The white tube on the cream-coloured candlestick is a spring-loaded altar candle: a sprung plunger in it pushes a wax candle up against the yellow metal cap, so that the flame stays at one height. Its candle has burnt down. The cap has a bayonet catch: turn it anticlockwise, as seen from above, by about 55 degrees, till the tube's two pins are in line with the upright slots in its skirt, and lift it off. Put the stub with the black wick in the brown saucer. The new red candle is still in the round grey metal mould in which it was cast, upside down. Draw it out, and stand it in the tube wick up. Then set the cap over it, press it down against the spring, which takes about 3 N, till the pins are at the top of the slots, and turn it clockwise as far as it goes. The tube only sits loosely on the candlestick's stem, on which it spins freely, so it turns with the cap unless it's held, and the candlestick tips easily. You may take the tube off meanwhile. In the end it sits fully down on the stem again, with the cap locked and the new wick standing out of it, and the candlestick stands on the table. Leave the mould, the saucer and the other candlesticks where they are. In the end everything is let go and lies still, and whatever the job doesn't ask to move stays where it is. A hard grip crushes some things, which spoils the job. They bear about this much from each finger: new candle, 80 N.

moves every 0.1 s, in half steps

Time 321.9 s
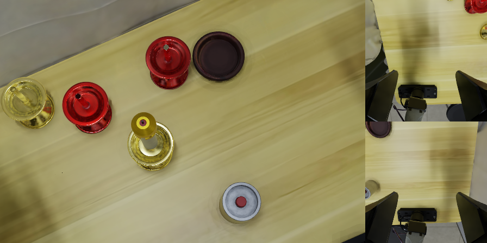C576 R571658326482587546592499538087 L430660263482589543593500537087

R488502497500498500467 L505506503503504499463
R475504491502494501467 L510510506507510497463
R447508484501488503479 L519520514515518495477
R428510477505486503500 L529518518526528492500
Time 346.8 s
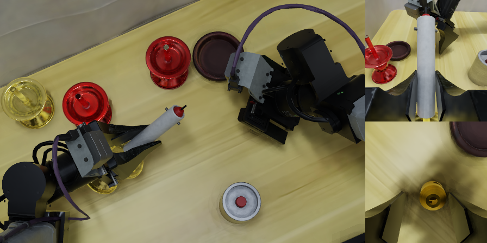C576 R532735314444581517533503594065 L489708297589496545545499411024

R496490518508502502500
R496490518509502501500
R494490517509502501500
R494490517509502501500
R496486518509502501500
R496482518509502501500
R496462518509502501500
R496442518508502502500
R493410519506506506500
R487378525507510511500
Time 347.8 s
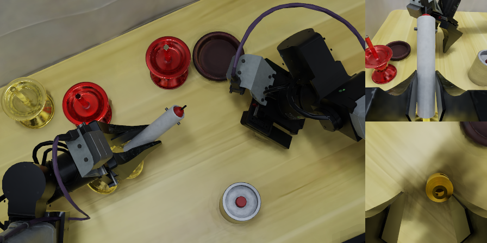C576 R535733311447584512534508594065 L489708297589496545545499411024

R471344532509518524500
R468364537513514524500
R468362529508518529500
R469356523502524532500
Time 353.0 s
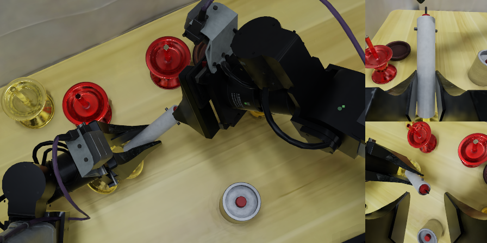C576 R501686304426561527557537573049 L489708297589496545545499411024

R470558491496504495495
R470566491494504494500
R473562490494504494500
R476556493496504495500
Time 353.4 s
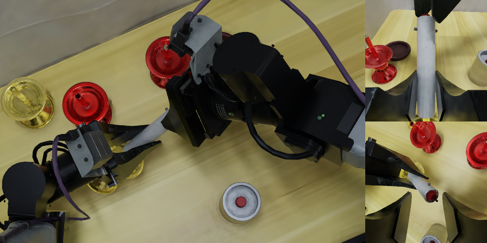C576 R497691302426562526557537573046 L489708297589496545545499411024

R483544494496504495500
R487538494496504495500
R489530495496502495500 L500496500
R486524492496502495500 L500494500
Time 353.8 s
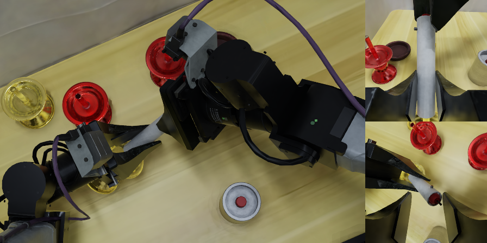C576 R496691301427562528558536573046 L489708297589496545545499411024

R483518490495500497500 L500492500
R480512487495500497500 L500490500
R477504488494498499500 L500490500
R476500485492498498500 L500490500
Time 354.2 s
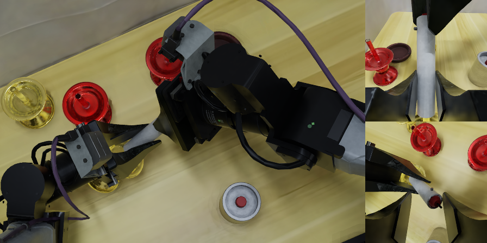C576 R494690301427561530560535572046 L489706297589495545545500411024

R475500483492498498500 L500492500
R477504481491498495500 L500494500
R475508480491496495500 L500498500494500499500
R474510477490496496500 L500502500491500499500
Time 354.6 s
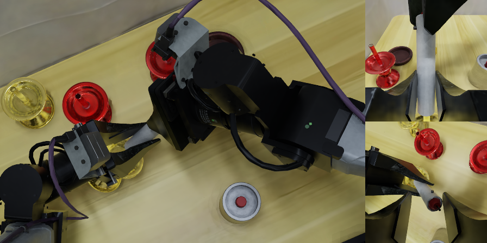C576 R492687301427561531560535572046 L489704297589494545546502411024

R474512477490496496500 L500504500491500499500
R474512474490494496500 L502504501493500500500
R472512473490494496500 L502504501493500500500
R472516476489494495500 L502506501493500500500
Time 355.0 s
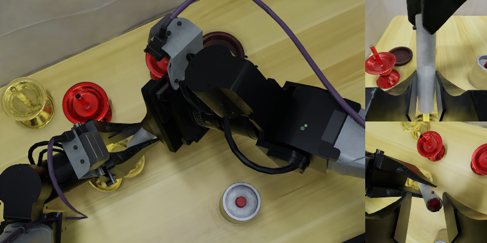C576 R490685300428561532561534572046 L489703297589494545546502411024

R472518476488494497500 L502506501493500500500
R471520475488494497500 L502508501491500499500
R470520472489494498500 L502510501491500499500
R468520471489492498500 L502510501491500499500
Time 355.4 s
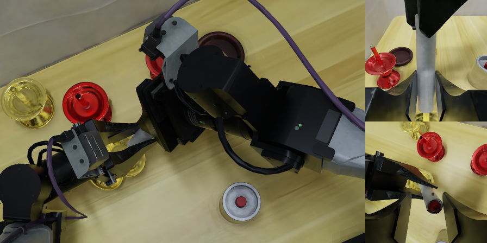C576 R489684300429562533562533571046 L488703297589494545546502411024

R465520469488492500500 L502510501493500500500
R462520467487490502500 L502512501493500500500
R459520463487490502500 L502512501494500501500
R457520459486488503500 L503512499
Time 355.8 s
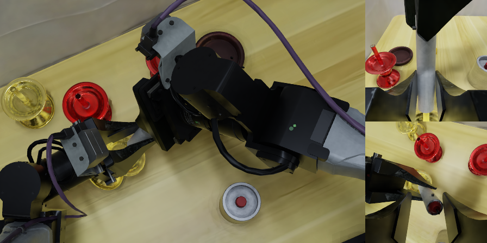C576 R489685301431563536564531570046 L488703298589495546546500411024

R457518459486486503500 L503512499
R456518457485486505500 L501512498
R456516457485484505500 L501512498
R457516455484484507500 L501512498
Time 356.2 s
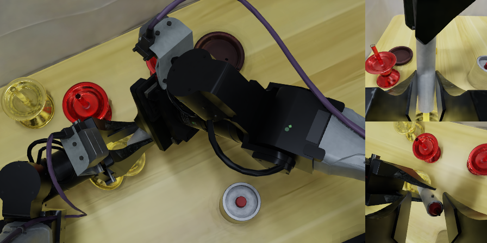C576 R489686301432564537566530569046 L488703298589495546546500411024

R457514455484484507500 L503510499
R457514455484484507500 L502510497
R457514455484484507500 L501510498
R457514455484484507500 L501508498
R462512455486484508500 L502508497
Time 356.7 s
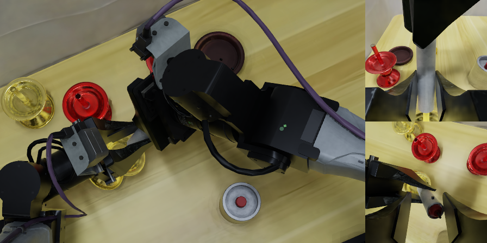C576 R488686302433564537567529569047 L488703298589495546546500411024

R464508455485482509500 L502508497
R464508455485482509500 L504508498
R464508455485482509500 L504508498
R463508454485482509500 L502508497
R464508455485482509500 L502508497
R464508455485482509500 L504508498
R464508455485482509500 L504508498
R464508455485482509500 L502508497
R464508455485482509500 L502508497
R500500500500500500500 L500500500
L500500500500500500500
hold
R498500496
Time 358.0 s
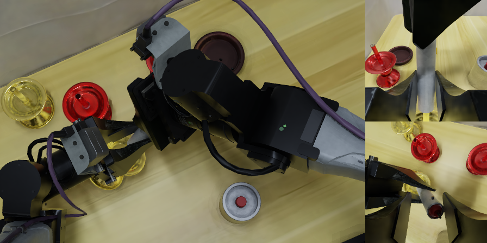C576 R488686302434564538567529568047 L488703298589495546546500411024

R498500496
R498500496499498502513
R498500496499498502513
R498502496498498503509 L495502497
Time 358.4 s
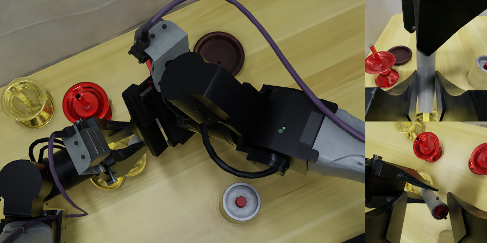C576 R488686301433565537566529569059 L489703298589495545545499411024

R499506502497498505500 L490502496
R497510498494496506500 L487504494
R496512495492494509500 L484506492
R495516492490492513500 L480508490
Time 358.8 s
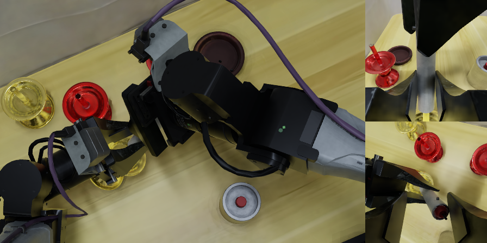C576 R487687301432564535565531569060 L489703298589495546546499411024

R496518488489492514500 L480510487
R497518486490490513500 L478512486
R500514488490490513500 L475510487
R502510492490492513500 L475508487
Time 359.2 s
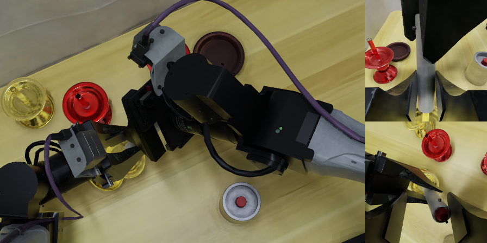C576 R485690298427562529560538571060 L487705296589497545545497411024

R504510490490492513500 L476506490
R505508491491494511500 L477502491507498500500
R507506493492496509500 L478500494508498498500
R509504496493498507500 L480496497510498499500
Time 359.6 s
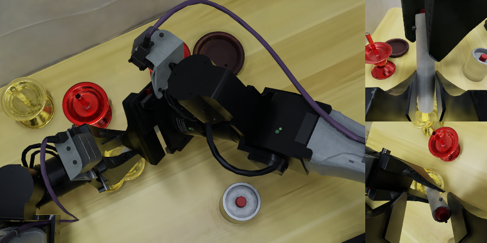C576 R484691297423559524556543571060 L486707295590497544544496410024

R512502500495498504500 L482494498510498499500
R513502501 L484494499510496499500
R513502501 L486494501510496499500
R515504502 L486494501510496499500
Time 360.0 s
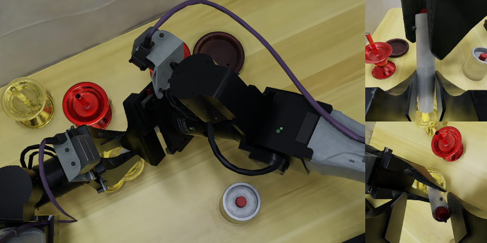C576 R484691296422558522554545571060 L485707295590497544544497410024

R514504504 L486494501508496498500
R512504507 L490494501507498500500
R505502510 L496492500507500500500
R505504508 L501492498507500500500
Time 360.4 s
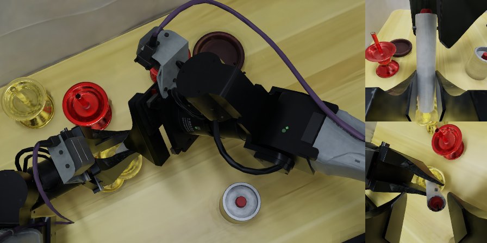C576 R485691296421558521553546571060 L483706295589496546546499411024

R503504507 L501494498
R504504505
R501502506
R502502504
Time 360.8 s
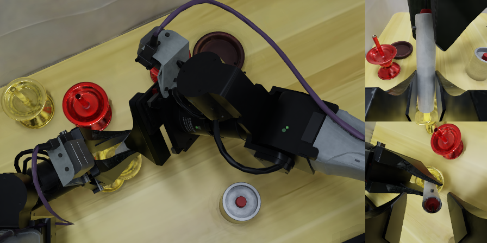C576 R485691296422558521554546571060 L484705295589494545546501411024

hold
hold
R505498508503502499460
R508498510503504499460
R510496511504504500468
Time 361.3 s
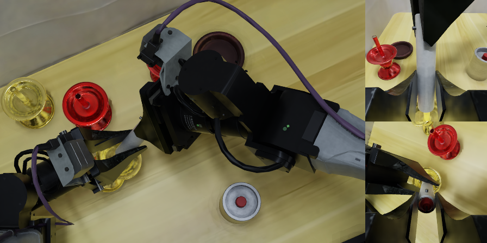C576 R486691297422559523555546570024 L483705295589494545546501411024

R507494504503502499489
R509494505503502499490
R506494506503502499490 L502504501
R507494504
R507494504
R506494506
R506494506
R506494506
R506494506
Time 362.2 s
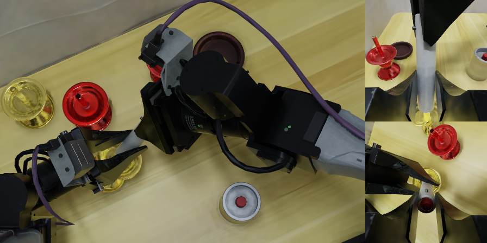C576 R486691297422559523555546570024 L484705295589494545545501411024

R506494506
R504494505
R503494507
R501494506 L497504501
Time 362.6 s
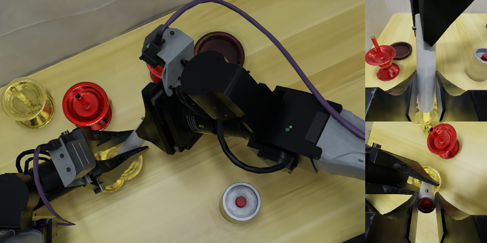C576 R487691297422559523555545570024 L484705295589494545545501411024

R501494506 L497502501
R501494506 L497504501
R501494506 L497504501
R501494506 L497502501
R501494506 L497502501
R501494506 L497502501
R501494506 L497502501
R500494504 L497504501
R500496504 L497504501
R500496504 L497504501
R500496504 L497504501
R500496504 L497504501
R501496503 L497504501
R501496503 L497504501
R501496503 L496504500
L497504498
L497506498
L497506498
L497506498
L497504498
L497506498
L497506498
L497506498496500500529
L497506498496500500529
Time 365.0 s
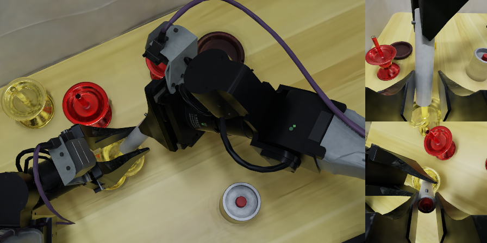C576 R489690300423558527557543570024 L484706295589495546546500411042

R494500494 L498502499497500501520
R481512474492490502490 L505494496
R480518471490490501490 L508492495
R481518474490490501490 L508490495504502500500
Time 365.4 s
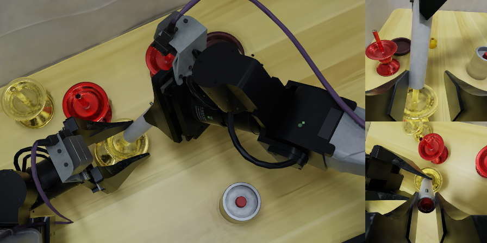C576 R490688302424557530559541569024 L483707295588496547546497412052

R481518477491492499490 L508490495506502501500
R484518481493492500490 L504490498507502500500
R488514488493494500490 L503488499507502500500
R494504494 L503488499507502500500
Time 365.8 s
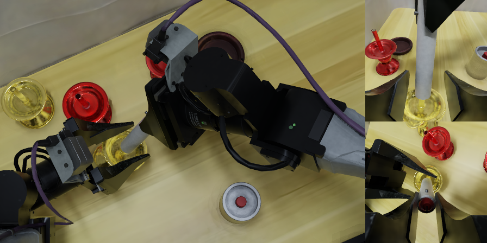C576 R488691299424559526557543570024 L483707295588496547546497412052

R497498498 L503488499507502500500
R497496501503500499490 L503490499506502501500
R496494502505502496490 L503492499
R496492502507502493490 L502494501
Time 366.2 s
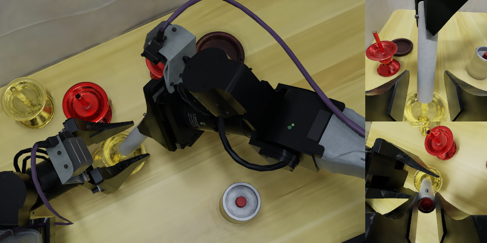C576 R487690298423559524556544571024 L483707295588496547546498411052

R496492502507502488490 L502494501
R503494502508502484490 L502494501
R510502504510504480490 L502494501
R516508505509504477490 L500494500
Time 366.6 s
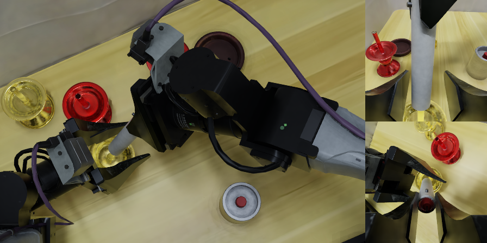C576 R484686297423559525555542572024 L483707295589496546546499411052

R518514504510504476490 L499494502
R519516507510506473490 L499494502
R520516505510506473490 L499494502
R522518506510504473490 L499496502
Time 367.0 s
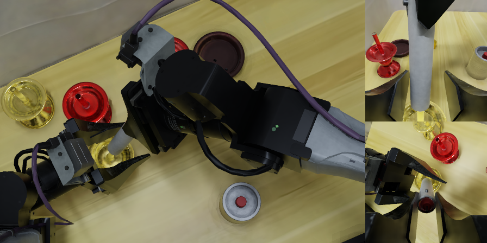C576 R482685297426562526557537573024 L483706295589495546546500411052

R525518506511504474490
R524520507512504472490
R522520506512504472490
R522520506512504472490
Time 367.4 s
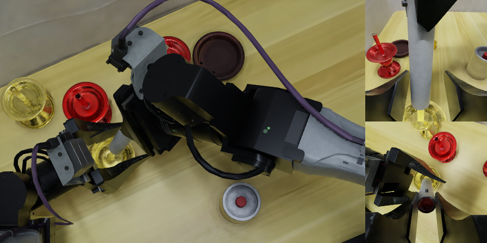C576 R481685296429565528559532574024 L483706295589495546546500411052

R524520507512504472490
R526520507511504471490
R525520509511504471490
R528520508513504471490
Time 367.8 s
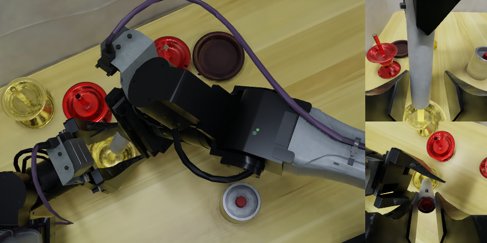C576 R480685296433568530561527575024 L483706295589495546546500411052

R530522509513504471490
R532522508513504471490
R533522511512504470490
R535522512512504470490
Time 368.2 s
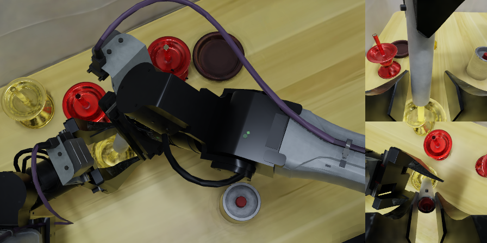C576 R480685296437570532562521576024 L483706295589495546546500411052

R535522512512504470490
R538522511514504469490
R539522510514504469490
R539524510513504468490
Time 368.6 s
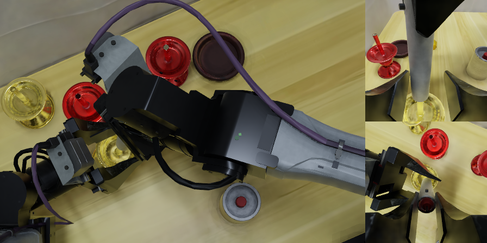C576 R480685296441573535563515576024 L483706295589495546546500411052

R539524512513504468490
R538522514513504468490
R539520512515504467490
R539518510515504467490
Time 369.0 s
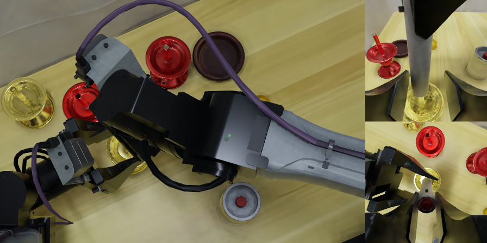C576 R480685296445575537564509576024 L483706295589495546546500411052

R540518511514502469490
R540520511511502471490
R539520512509502475490
R538520511508504479490
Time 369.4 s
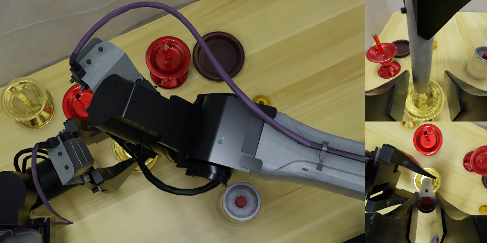C576 R481685296448576538564506576024 L483706295589495546546500411052

R536520510506504483490
R536522510505504484490
R532524508504502486490
R529528506502502489490
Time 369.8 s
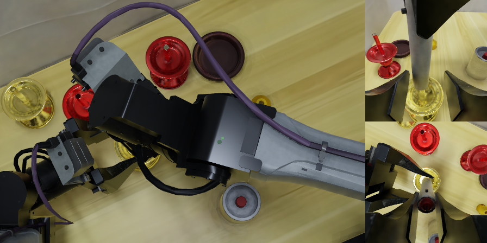C576 R482686297450577540565503576024 L483706295589495546546500411052

R527530505502502489490
R523524505502502492490
R517514506
R516508508
